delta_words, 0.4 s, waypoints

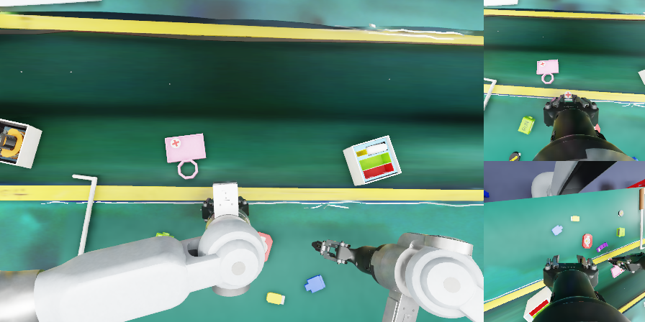R 229 775 -83, -29 96 5, -93 -29 23, 57. L 9 816 29, -2 95 31, 100 0 6, 23. Camera 868, 6 99 13, 100 -6 0

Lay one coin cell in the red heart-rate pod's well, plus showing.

R left 1 tipaway 0 open 1 L right 56 down 5 near 94 cw 14 close 23
